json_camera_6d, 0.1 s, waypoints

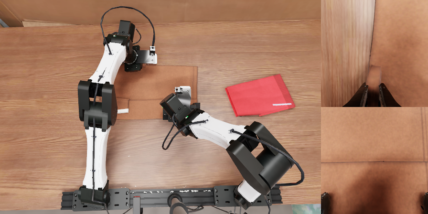R 79 1 930, 1 -26 97, 100 1 -1, 89. L -91 -184 999, 26 12 96, 4 99 -13, 12. Camera 906, 0 -33 -94
{"right": {"position": [0.079, 0.001, 0.930], "rotation": [0.004, -0.966, -0.257, 1.000, 0.005, -0.006], "gripper": 0.089}, "left": {"position": [-0.091, -0.184, 0.999], "rotation": [0.966, -0.072, -0.249, 0.040, 0.991, -0.131], "gripper": 0.012}}

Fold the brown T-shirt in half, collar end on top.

{"right": {"position": [0.088, 0.014, 0.944], "rotation": [-0.019, -0.976, -0.219, 0.999, -0.013, -0.030], "gripper": 0.090}, "left": {"position": [-0.092, -0.176, 1.008], "rotation": [0.967, -0.075, -0.243, 0.039, 0.988, -0.150], "gripper": 0.000}}
